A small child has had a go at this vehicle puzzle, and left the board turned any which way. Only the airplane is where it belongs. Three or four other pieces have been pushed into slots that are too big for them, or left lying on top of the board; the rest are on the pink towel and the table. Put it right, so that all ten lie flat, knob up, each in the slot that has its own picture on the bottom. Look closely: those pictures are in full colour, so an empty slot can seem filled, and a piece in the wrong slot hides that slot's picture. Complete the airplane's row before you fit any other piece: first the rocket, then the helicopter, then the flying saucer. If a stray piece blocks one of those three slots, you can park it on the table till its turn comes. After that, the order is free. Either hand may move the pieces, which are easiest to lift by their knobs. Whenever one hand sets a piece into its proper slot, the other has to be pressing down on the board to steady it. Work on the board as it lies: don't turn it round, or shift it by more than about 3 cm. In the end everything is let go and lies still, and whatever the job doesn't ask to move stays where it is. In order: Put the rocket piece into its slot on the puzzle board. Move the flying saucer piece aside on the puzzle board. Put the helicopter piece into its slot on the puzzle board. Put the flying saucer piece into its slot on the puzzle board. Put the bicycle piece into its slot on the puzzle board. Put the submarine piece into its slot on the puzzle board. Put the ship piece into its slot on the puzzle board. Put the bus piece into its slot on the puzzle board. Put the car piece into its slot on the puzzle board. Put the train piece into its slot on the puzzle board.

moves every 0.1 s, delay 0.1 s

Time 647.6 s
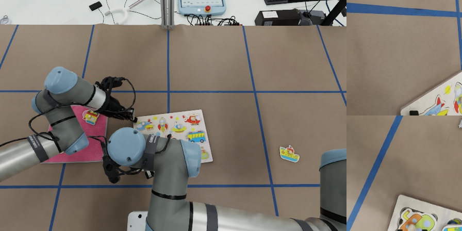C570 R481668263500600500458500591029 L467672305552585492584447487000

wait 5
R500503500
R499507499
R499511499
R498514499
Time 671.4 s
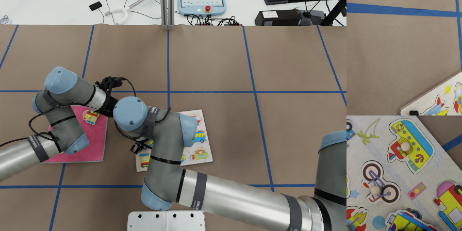C570 R481671282500600500447500415029 L467672305552585492584447487000

hold
R500500499500500500481
R500500499500500500488
R500500499499500500488
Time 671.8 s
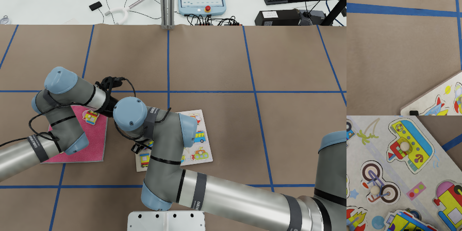C570 R480672282500600500447500415012 L467672305552585492584447487000

R500500499499500500488
hold
hold
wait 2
R501500502
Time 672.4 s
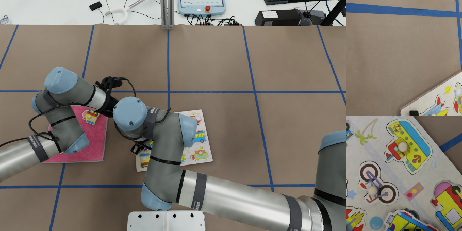C570 R480671281500600499447499415012 L467672305552585492584447487000

R501500502
R501498502
R501496502
R501488501
R500480500
R502473500501495500490
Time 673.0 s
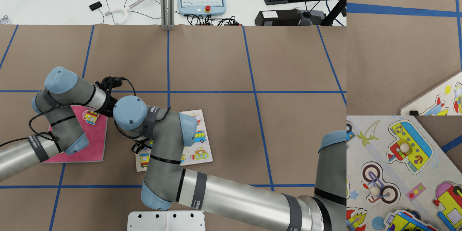C570 R481671282500600499447500415012 L467672305552585492584447487000

R505469500501491500490
R512474501500478500490
R519480503500467500490
R527487504500454500490
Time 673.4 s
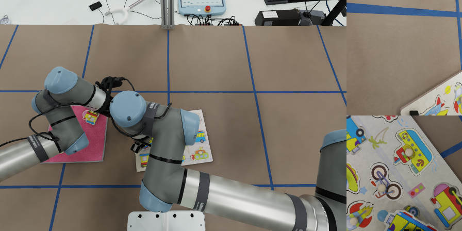C570 R482664282500600500454500411012 L467672305552585492584447487000

R533492504500444500490
R537496504500437500490
R540498504500432500490
R541499505500430500490
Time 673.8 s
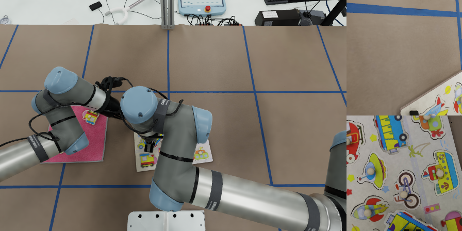C570 R489662283501600500496500400012 L467672305552585492584447487000

R541499505500429501490
R541500505500429501490
R541500505500428501490
R541500505500428501490
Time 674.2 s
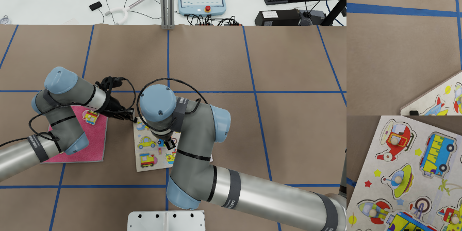C570 R500662284500600500558500419012 L467672305552585492584447487000

R541499505500428500490
R541499505500428500490
R541499505500428500490
R541499504500428500490
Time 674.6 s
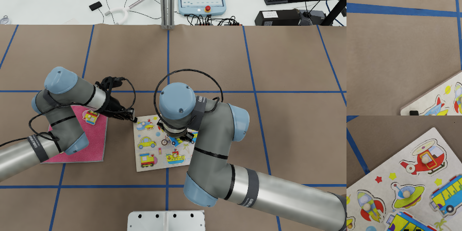C570 R509662285500600500591499459012 L467672305552585492584447487000

R541500504500428501490
R539501504500431501490
R538503504500434501490
R533508504500445501490
